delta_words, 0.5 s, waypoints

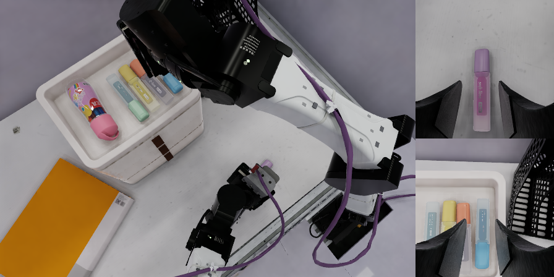R -107 421 295, -55 48 69, 79 1 62, 36. L 124 707 92, 64 40 66, 72 1 -70, 48. Camera 753, -1 96 27, 100 1 0

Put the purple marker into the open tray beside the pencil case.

R right 3 down 4 tipright 2 L left 4 down 26 near 5 tipnear 1 ccw 1 tipleft 1 close 1
